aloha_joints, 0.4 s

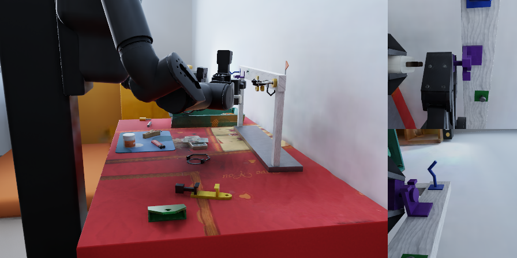R joints -21 -23 59 -95 -26 -7 1, 423 127 204, 56 83 0, 83 -56 0, 36. L joints 11 33 -25 -94 23 -24 -8, 421 130 138, 83 -56 0, -56 -83 1, 21. Camera 73 -1070 334, 15 96 -24, 99 -15 0
[0.191, 0.575, -0.444, -1.646, 0.400, -0.414, -0.141, 0.19, -0.360, -0.409, 1.026, -1.658, -0.461, -0.117, 0.016, 0.33]

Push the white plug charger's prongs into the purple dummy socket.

[0.208, 0.612, -0.433, -1.727, 0.397, -0.344, -0.106, 0.00, -0.360, -0.408, 1.027, -1.656, -0.461, -0.120, 0.016, 0.00]
